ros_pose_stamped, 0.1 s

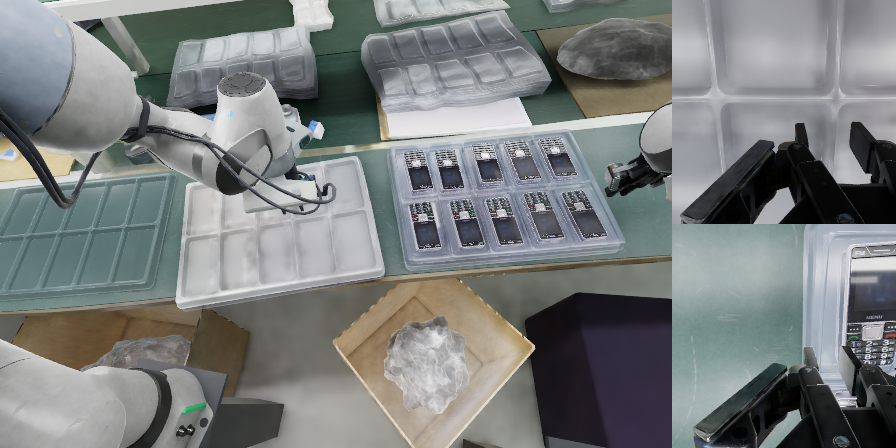R 543 -438 86, 9 2 -100, -22 98 0, 24. L 443 240 45, -1 -1 -100, -31 95 -1, 38. Camera 74 13 705, 45 16 -88, 17 -98 -9
right_pose: {position: {x: 0.5432, y: -0.4378, z: 0.0856}, orientation: {x: -0.111, y: 0.993, z: 0.005, w: 0.045}}
right_gripper: {position: 0.0242}
left_pose: {position: {x: 0.4433, y: 0.2398, z: 0.0446}, orientation: {x: 0.154, y: -0.988, z: 0.006, w: 0.006}}
left_gripper: {position: 0.0384}

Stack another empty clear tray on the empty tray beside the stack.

right_pose: {position: {x: 0.5434, y: -0.4377, z: 0.0857}, orientation: {x: -0.111, y: 0.993, z: 0.005, w: 0.045}}
right_gripper: {position: 0.0245}
left_pose: {position: {x: 0.4456, y: 0.2439, z: 0.0347}, orientation: {x: 0.156, y: -0.988, z: -0.002, w: 0.000}}
left_gripper: {position: 0.0381}
